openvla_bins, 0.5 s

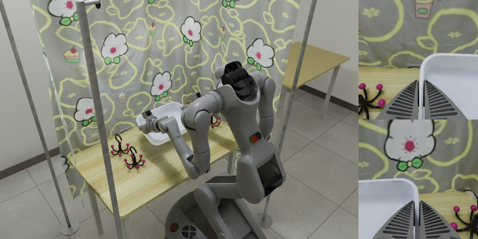R 23 -78 2158, -59 1 81, 77 -30 56, 10. L -242 48 1978, -49 7 87, 78 -41 47, 10. Camera 1286, 0 -83 -56

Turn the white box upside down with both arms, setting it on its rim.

120 78 104 198 93 175 0 123 84 104 146 120 145 17
